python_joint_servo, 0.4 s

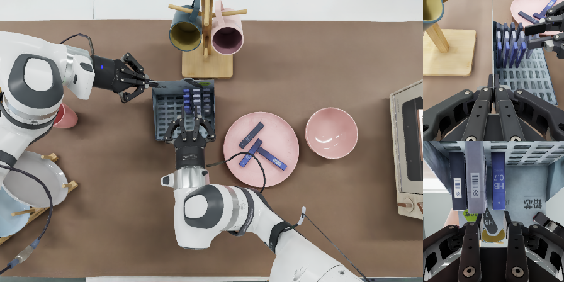R joints 34 27 13 -110 -118 128 -41, 609 56 117, 97 4 -25, -4 100 2, 31. L joints -1 29 -12 -91 -52 117 108, 681 155 130, 1 -77 -63, -100 -1 0, 3. Camera 439 -1 854, 12 0 -99, -1 -100 0
right.servo_j([0.594, 0.468, 0.226, -1.913, -2.066, 2.226, -0.720])
right.gripper.move(0.031)
left.servo_j([-0.024, 0.513, -0.212, -1.594, -0.908, 2.038, 1.886])
left.gripper.move(0.003)

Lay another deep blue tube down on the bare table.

right.servo_j([0.597, 0.484, 0.236, -1.888, -2.033, 2.218, -0.759])
left.servo_j([-0.023, 0.520, -0.206, -1.585, -0.894, 2.026, 1.878])
left.gripper.move(0.000)
